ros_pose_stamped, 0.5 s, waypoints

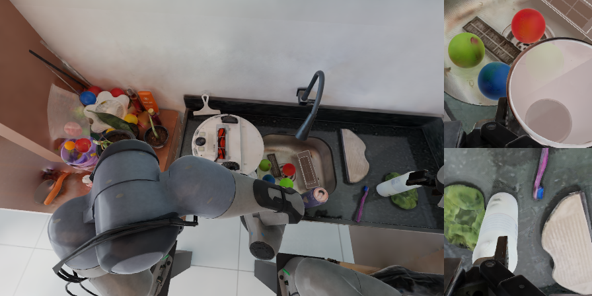R 311 -612 287, 16 -6 -98, 33 94 0, 75. L 281 -209 78, 62 -34 -71, -49 -87 0, 88. Camera 66 18 949, 44 5 -90, 10 -99 0
right_pose: {position: {x: 0.3115, y: -0.6120, z: 0.2873}, orientation: {x: 0.167, y: 0.982, z: -0.014, w: 0.086}}
right_gripper: {position: 0.0751}
left_pose: {position: {x: 0.2807, y: -0.2092, z: 0.0775}, orientation: {x: 0.893, y: -0.235, z: 0.371, w: 0.096}}
left_gripper: {position: 0.0875}

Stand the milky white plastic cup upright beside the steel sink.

right_pose: {position: {x: 0.3117, y: -0.6116, z: 0.2874}, orientation: {x: 0.166, y: 0.982, z: -0.014, w: 0.086}}
right_gripper: {position: 0.0753}
left_pose: {position: {x: 0.2378, y: -0.1835, z: 0.1575}, orientation: {x: 0.894, y: -0.233, z: 0.371, w: 0.099}}
left_gripper: {position: 0.0880}
